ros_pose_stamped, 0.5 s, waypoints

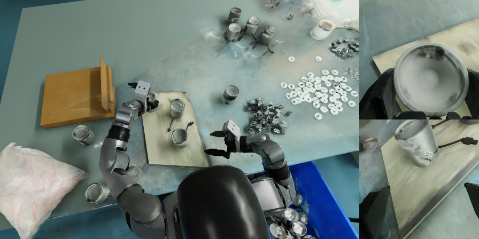R 197 -94 74, 32 80 -50, 76 -53 -36, 80. L 435 99 55, 59 -41 -69, -57 -82 1, 62. Camera 30 54 712, 40 -8 -91, -20 -98 0
right_pose: {position: {x: 0.1975, y: -0.0940, z: 0.0743}, orientation: {x: -0.806, y: -0.319, z: -0.344, w: 0.362}}
right_gripper: {position: 0.0804}
left_pose: {position: {x: 0.4345, y: 0.0995, z: 0.0551}, orientation: {x: 0.878, y: -0.271, z: 0.375, w: 0.120}}
left_gripper: {position: 0.0617}

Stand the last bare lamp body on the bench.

right_pose: {position: {x: 0.1973, y: -0.0939, z: 0.0742}, orientation: {x: -0.806, y: -0.319, z: -0.343, w: 0.362}}
right_gripper: {position: 0.0809}
left_pose: {position: {x: 0.3819, y: 0.1324, z: 0.0850}, orientation: {x: 0.885, y: -0.252, z: 0.375, w: 0.113}}
left_gripper: {position: 0.0210}
